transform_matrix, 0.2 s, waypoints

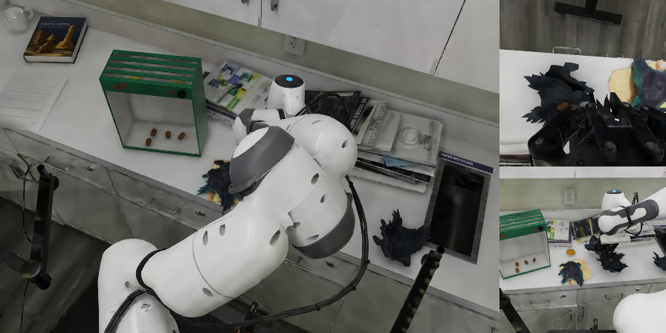R 570 18 151, -11 1 -99, -14 99 3, 28. Camera -135 -285 1227, 52 28 -80, 47 -88 0
matrix: -0.984 -0.144 -0.106 0.570 -0.146 0.989 0.012 0.018 0.104 0.027 -0.994 0.151; gripper: 0.028

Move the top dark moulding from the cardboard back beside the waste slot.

matrix: -0.988 -0.030 -0.150 0.560 -0.027 0.999 -0.027 -0.071 0.150 -0.022 -0.988 0.156; gripper: 0.000
